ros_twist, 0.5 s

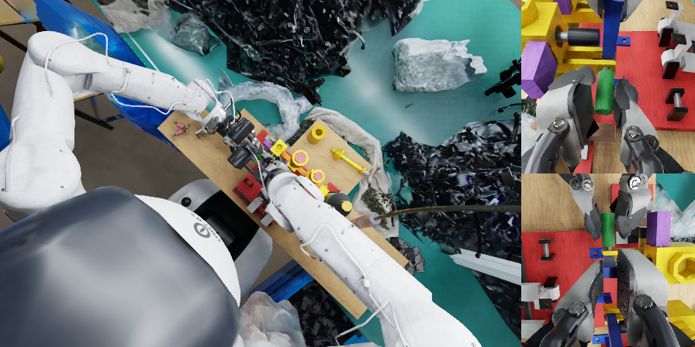R 320 26 207, 15 50 -85, 99 -1 17, 10. L 327 59 154, 6 -97 -25, -100 -5 -5, 13. Camera 241 -31 985, 6 6 -100, 69 -73 0

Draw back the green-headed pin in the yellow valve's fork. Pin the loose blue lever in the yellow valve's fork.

right_twist: {linear: {x: 0.000, y: 0.000, z: 0.000}, angular: {x: 0.00, y: 0.00, z: 0.00}}
right_gripper: {position: 0.000}
left_twist: {linear: {x: 0.000, y: 0.000, z: 0.000}, angular: {x: 0.00, y: 0.00, z: 0.00}}
left_gripper: {position: 0.026}
